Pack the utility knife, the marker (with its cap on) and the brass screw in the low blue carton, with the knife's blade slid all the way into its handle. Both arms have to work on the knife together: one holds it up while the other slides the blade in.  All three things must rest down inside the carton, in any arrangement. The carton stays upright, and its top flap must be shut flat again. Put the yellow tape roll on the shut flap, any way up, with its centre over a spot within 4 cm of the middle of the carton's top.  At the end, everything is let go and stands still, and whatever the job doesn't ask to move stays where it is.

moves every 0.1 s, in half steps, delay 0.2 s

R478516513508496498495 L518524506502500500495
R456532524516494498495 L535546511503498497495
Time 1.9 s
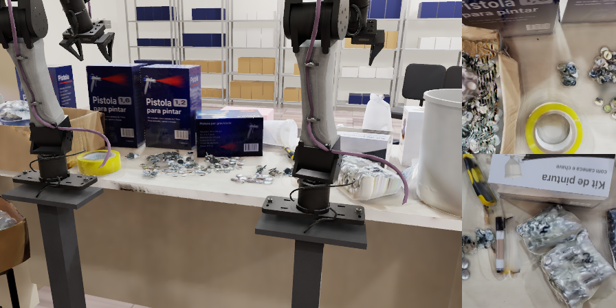C517 R572522493514587548596501471090 L400524542511588545596501473090

R438544532522492497492 L551564517507496496492
R455520529524496497492 L539536520513494495495
R461512537530500495492 L538528530520492496492
R459516544532500497492 L541528536521490493492
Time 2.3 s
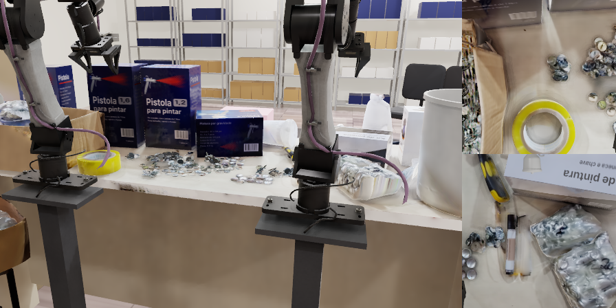C517 R563531496510585552598502479080 L407535541513590541596499471080

R445530545532496497492 L551544534519492494492
R460516540528500498492 L540532530517490494500
R465510543530502497492 L538528534519490494492
R462510548534502496492 L541532538521488493492
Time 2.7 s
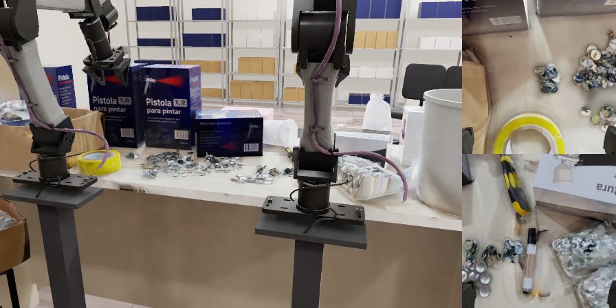C517 R554538500508579560599503483069 L414544542513589544596500472070

R447524547534498496492 L551546536519490494493
R462512539530500497492 L540534532517492494500
R465504543533502499492 L541532536517490492492
R460504548536502498492 L544538539519490492492
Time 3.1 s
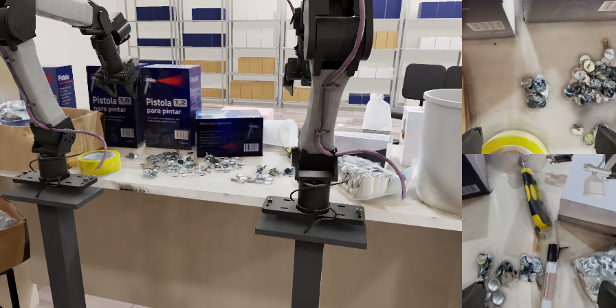C517 R545545505506572569599503488056 L421553545514586549597500474059

R445516549537498500492 L555552537517490492493
R460506540533500499492 L544542531515492493500
R463502545535502500492 L545536535517490492492
R456504551537502500492 L546536539519490492492
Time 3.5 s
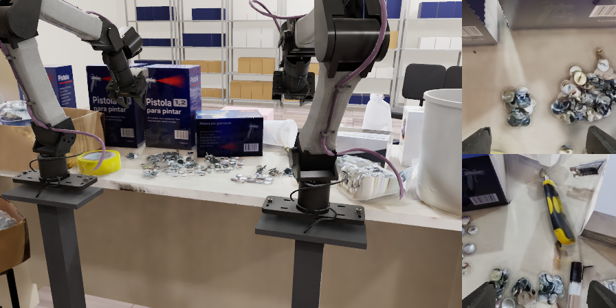C517 R537551509504565576600502493046 L428562546514585550597499475051

R444520552535498500492 L556550539519490492493
R458510542531500501492 L544540533515492493500
R461502546535500502492 L545536535517492492492
R454498549540500503492 L550534540518490490492
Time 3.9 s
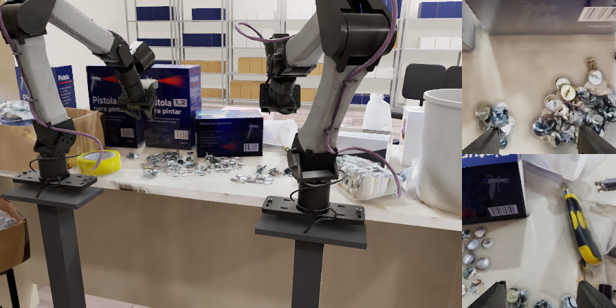C517 R529559514502558582600501497035 L435572549514583553597499476041

R440510550540498503492 L558548538519492492493
R454502541533498503492 L545540529515492493500
R457492545538500504492 L544536531515492493492
R454486549542500505492 L550534538516490490492
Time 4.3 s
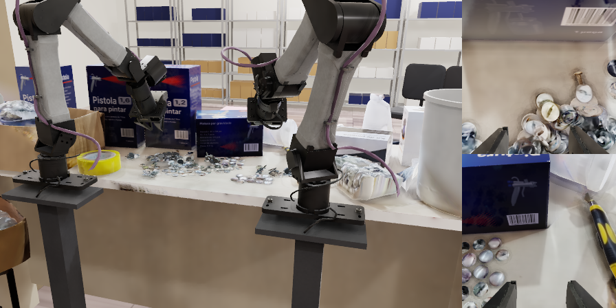C517 R520566519499550587600499501024 L442581552514581556597498478031

R443500548540496503492 L558544538516492490493
R457498536535496502492 L549536534515492493500
R465482537536498504494 L534506531516494490500
R469474536536498506495 L521482530516494490500
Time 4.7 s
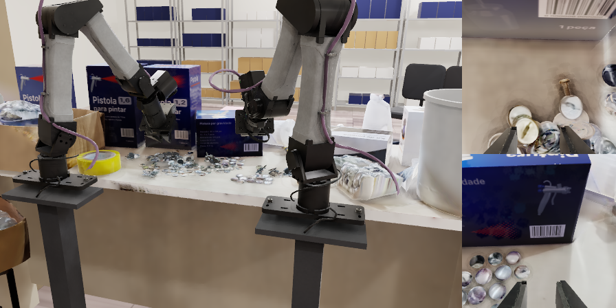C517 R513572524496540592600499504012 L448591553514580558598498479022

R468480532530498506495 L516474527515494493500
R470480529526498504495 L511480520509494496500
R474474528526498504500 L510484516507496496500
R475472526523500503500 L510484516507496496500
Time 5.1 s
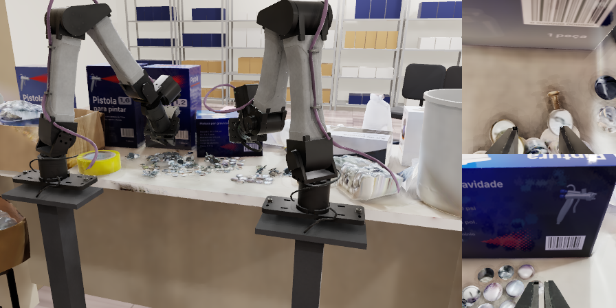C517 R509575528495532595600499506000 L449591555515578561598497481022

R480478521519500502500 L509488512505498497500
R482480518517500502500 L506494507
R484484518515500503500 L503498503
R483490516513500501500
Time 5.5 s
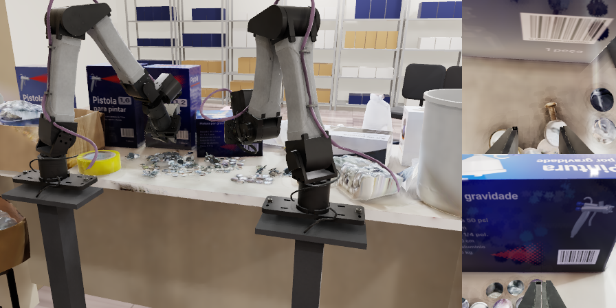C517 R506574531493525597600499507000 L451589557515575564598495482022

R487490513511500502500
R490486510511500502500
R494484508509500502500
R495486505508500500500
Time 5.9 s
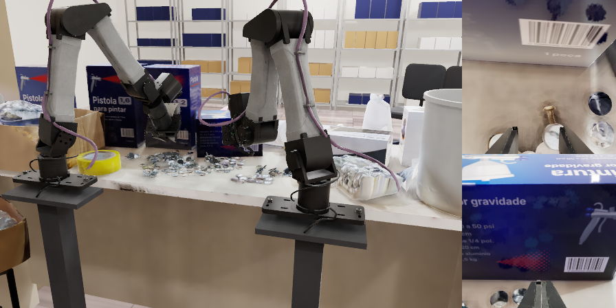C517 R504575532493522597600499508000 L451589557515575564598495482022

R495488505506500501500
R495490505
R497492505
R497496503
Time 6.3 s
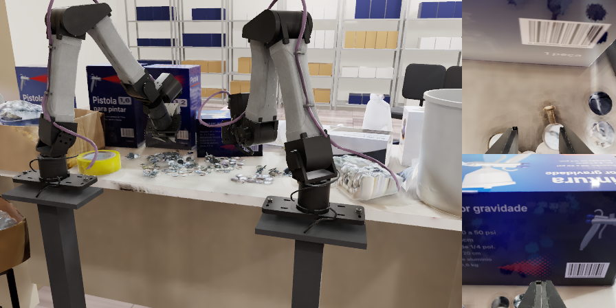C517 R504574532493520598600499508000 L451589557515575564598495482022

hold
hold
hold
hold
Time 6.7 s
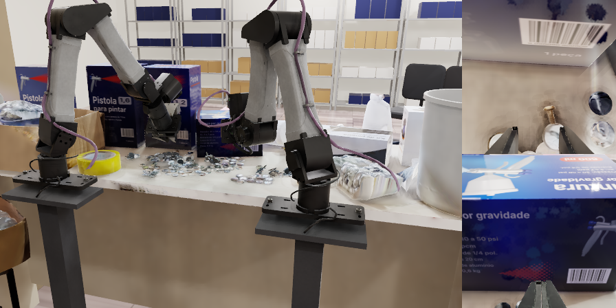C517 R504573533492519598600499508000 L451589557515575564598495482022

hold
R502502526494500499500 L511524514
R502504553487500499500 L523546528
R502510573481500498500 L523554530
R506524574474500496500 L518544525
R506540556472498496500 L510524518
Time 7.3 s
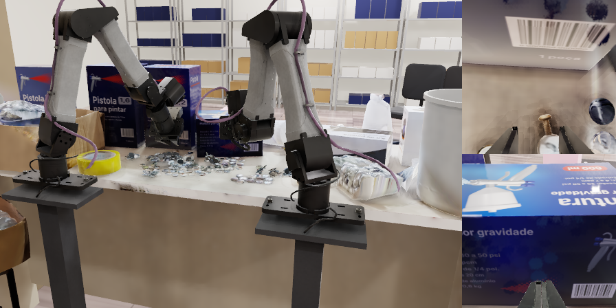C517 R503570540493518598600500507000 L453596560514577563598497482022

R503550540472496496500 L508516517
R501548522477496497500 L502512510503500497495
R500538516481496498500 L501506506502500498495
R502526508486496501500 L498504502500502500492
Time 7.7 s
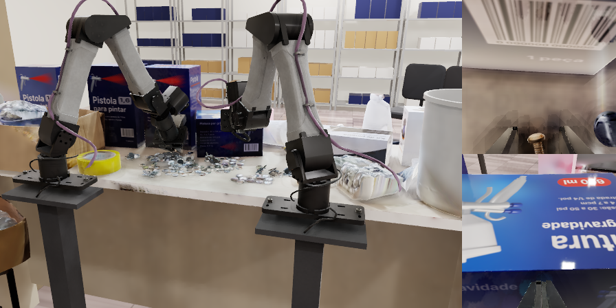C517 R503572550495525597600498506000 L455599562515575564598496482020

R503520503490498500500 L496504501500500500492
R504518501492498502500 L498504498500502500494
R502516500492498502500 L498506498498502500495
R501506504497498503500 L493480495498502502495
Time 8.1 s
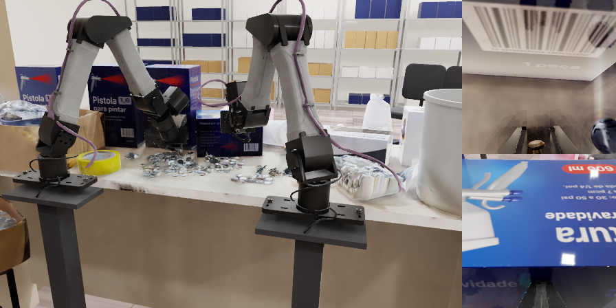C517 R503573551494528596600498507000 L455599563516575565598495482009

R501496506501498506500 L490452492498502502495
R502488508506500507500 L481428480491500504495
R500482508508500506500 L477404470487498505495
R500478510510500508500 L474398465483498508506
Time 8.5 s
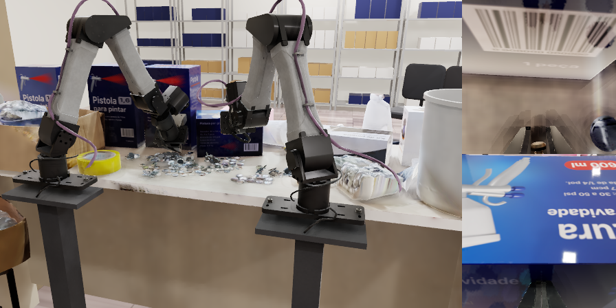C517 R503574551493529595600498508000 L454597561515576563598496481008

R498472511512500508500 L468406456480496511500
R499466513512500510500 L461426443474496514500
R499464513514500509500 L457440438472496514500
R498466511512500510500 L461452445474496512500
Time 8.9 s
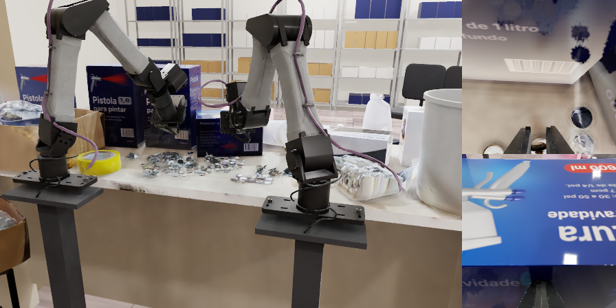C517 R503573551493527596600499508000 L452579558512580559598498482008

R497456513517500511500 L470470460481496508500
R497450515519500512500 L477484470487496505500
R497442515523500513500 L483490477493496504500
R496440517523500513500 L488486484
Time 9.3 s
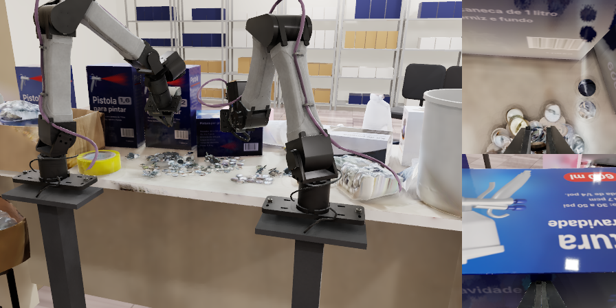C517 R502571552492524597600500508000 L449575554508585552599501483008

R497446515519500512500 L493484489
R499454513517500511500 L494482493
R500464510512500510500 L497482495
R500466508512500508500 L498486498
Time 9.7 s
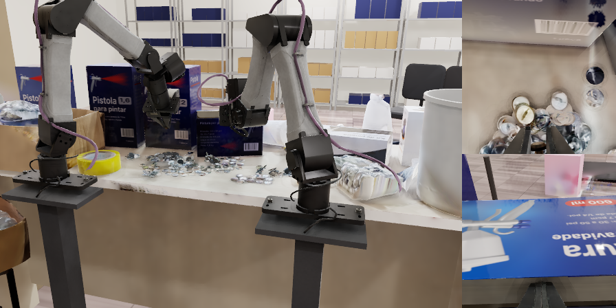C517 R502565553492516598600503508000 L448576552507586551599502484008

R500466510512500508500 L500492500
R500466508512500508500
R500468508512500508500
R499474506510500506500
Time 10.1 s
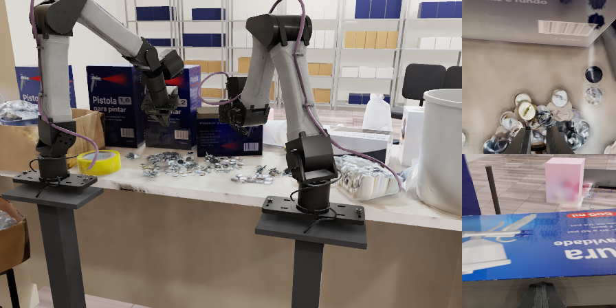C517 R501562554492512599600505508000 L447574552507586551599501485008

R501480506507500505500
R501484504505500505500
R503486503
R503488503
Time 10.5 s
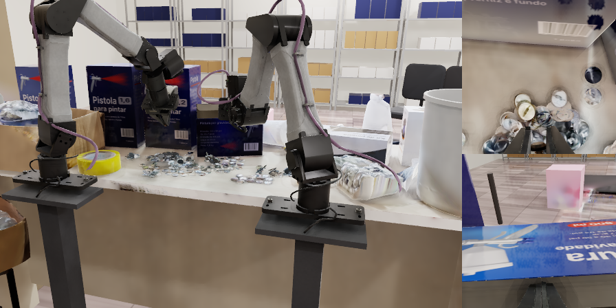C517 R501560555491510599600505508000 L448574552507586551599501485008

R501488504
R503488503
R502492502
R502496502
R500498500
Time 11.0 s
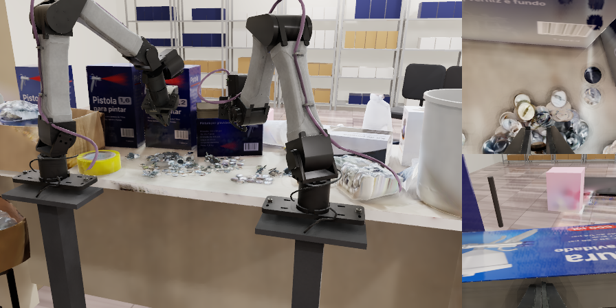C517 R501559555492509599599507508000 L448574552507586551599501485008

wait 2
R508510482492498490500
R516522464483498479500
R516542464483498479500
R512554471488498484500
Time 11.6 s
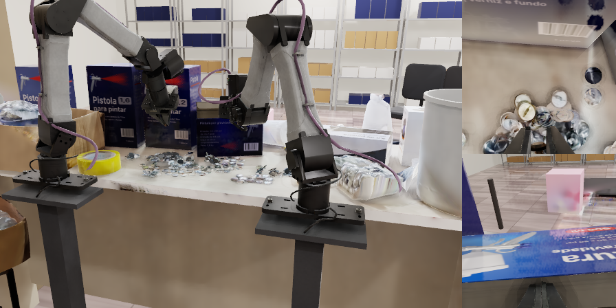C517 R502560554492510599600506508000 L448574552507586551599501485008

R502540510493498489500
R499530541494500491500
R497506560494500493500
R494482563497498495500
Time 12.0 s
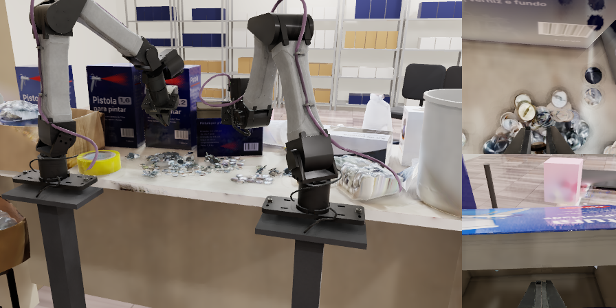C517 R503564556493514599600502507000 L448574552507586551599501485008

R493468551494498493500
R492468545490496492500
R494486530488496490500
R495478534488498490500
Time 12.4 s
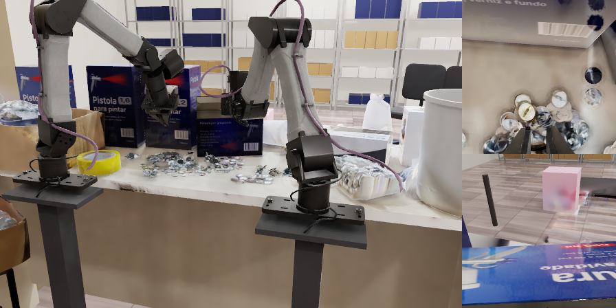C517 R503556565493510599600503507000 L448574552507586551599501485008

R495468540488498490500
R494464538490498492500
R494466546492498494500
R496482554490498492500
